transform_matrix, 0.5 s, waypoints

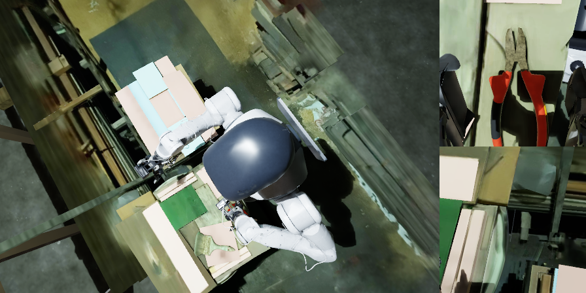R 465 -238 230, 83 13 -54, 14 -99 -3, 120. L 201 138 103, 6 -47 -88, -99 -14 0, 77. Camera 175 -4 1297, -9 -14 -99, -84 55 0
right matrix: 0.539 0.141 0.831 0.465 0.050 -0.990 0.135 -0.238 0.841 -0.031 -0.540 0.230; gripper: 0.120
left matrix: 0.126 -0.990 0.062 0.201 -0.873 -0.140 -0.467 0.138 0.472 0.005 -0.882 0.103; gripper: 0.077

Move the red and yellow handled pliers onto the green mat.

left matrix: 0.146 -0.987 0.072 0.205 -0.871 -0.162 -0.463 0.128 0.469 0.005 -0.883 0.048; gripper: 0.049
